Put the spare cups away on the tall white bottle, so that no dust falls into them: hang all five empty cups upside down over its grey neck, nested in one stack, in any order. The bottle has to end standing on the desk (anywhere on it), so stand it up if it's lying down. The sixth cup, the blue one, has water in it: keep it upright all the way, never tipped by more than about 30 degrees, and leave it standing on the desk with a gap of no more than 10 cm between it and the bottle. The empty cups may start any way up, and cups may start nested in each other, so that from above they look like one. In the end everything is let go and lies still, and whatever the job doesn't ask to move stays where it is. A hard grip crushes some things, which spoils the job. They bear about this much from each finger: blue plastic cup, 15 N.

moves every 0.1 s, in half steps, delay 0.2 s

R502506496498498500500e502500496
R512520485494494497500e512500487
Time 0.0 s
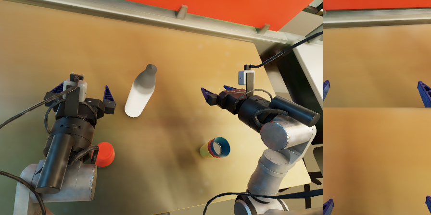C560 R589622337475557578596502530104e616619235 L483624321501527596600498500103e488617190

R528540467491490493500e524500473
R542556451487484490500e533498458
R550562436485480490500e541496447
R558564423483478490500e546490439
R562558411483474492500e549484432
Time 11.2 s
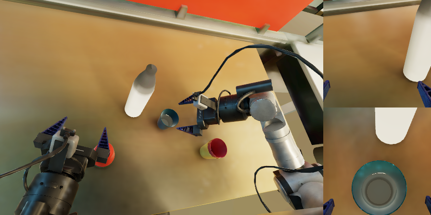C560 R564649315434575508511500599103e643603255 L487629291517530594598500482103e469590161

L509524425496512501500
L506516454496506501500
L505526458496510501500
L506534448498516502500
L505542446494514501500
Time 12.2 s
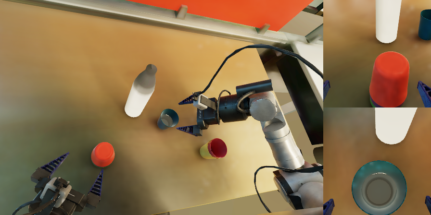C560 R564649315434575508511500599103e643603255 L490643267538533586592500460103e449568164

L497562492498516502500
L499542494498510502500
L499534496498510502500
L501532494498510500500
L499530496500508502500
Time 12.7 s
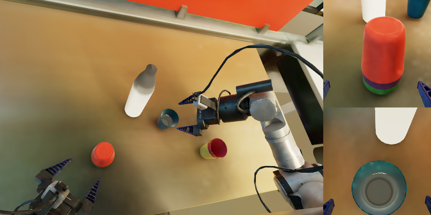C560 R564649315434575508511500599103e643603255 L491656265548536580586500448103e444573174

L499524496500506502500
L500520498
L500514500498504500500
L500512498
L498512498500504500500
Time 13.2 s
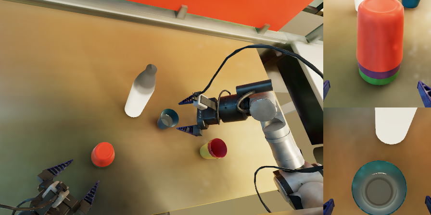C560 R564649315434575508511500599103e643603255 L490662264553537577582500443103e442577179

L500516496
L500514500500504500500
L500508500
hold
hold
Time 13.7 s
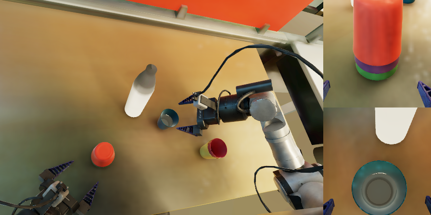C560 R564649315434575508511500599103e643603255 L490665263555537575581500441103e442579181

hold
L509504509
L518508518
L530514534
L539518543502500500500
L540520547
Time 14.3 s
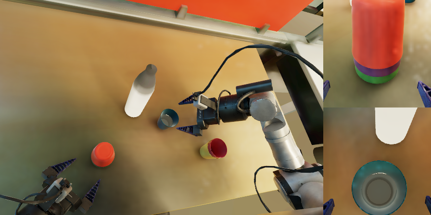C560 R564649315434575508511500599103e643603255 L493667266555537575581500441103e443581182

L539522545504500502500
L533520542
L528518536
L519512527
L514508518
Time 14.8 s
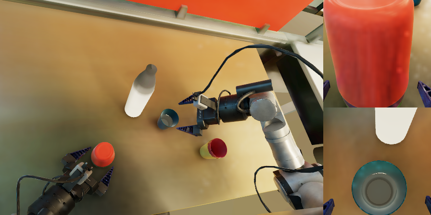C560 R564649315434575508511500599103e643603255 L502672277555536576581502441103e447591187

L505506507500500500460
L502504502500500500460
L500502500498500500460
L502500500500500500460
L500500500500500500460
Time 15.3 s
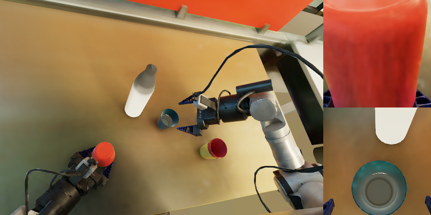C560 R564649315434575508511500599103e643603255 L504673280555536576580502441073e448594189

L500500500500500500460
L500500500500500500460
L500488500
L500478500
L503452504
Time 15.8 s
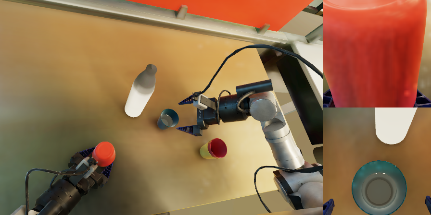C560 R564649315434575508511500599103e643603255 L504673280555536575580502441072e448593189

L507432509500502498490
L520410521500506498490
L529402528500508500490
L543394540502508498490
L549396544502510498490
